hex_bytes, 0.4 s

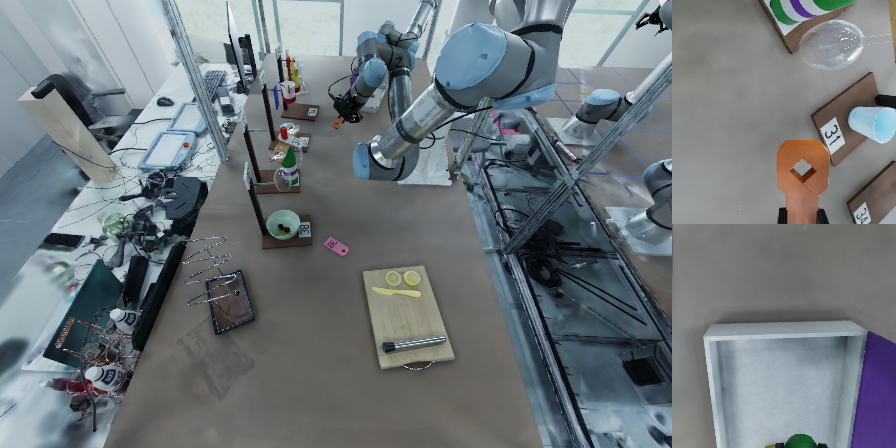R 212 877 1636, -1 93 36, -94 -13 31, 24. L 42 721 1091, -32 85 42, -73 -50 47, 22. Camera 996, 2 80 59, 100 -2 0

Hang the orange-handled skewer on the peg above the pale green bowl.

D697A85B8772C3B8CCFE78027FC7FE800800800FFB
